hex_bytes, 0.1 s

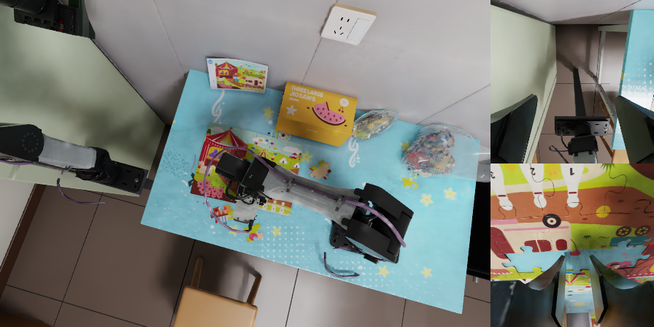R 30 813 113, -3 100 0, -97 -3 24, 26. L -385 529 405, 14 88 46, 97 -2 -25, 87. Camera 832, 0 98 18, 100 0 0

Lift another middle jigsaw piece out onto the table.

8067FC808800800800B32800800800800800800000
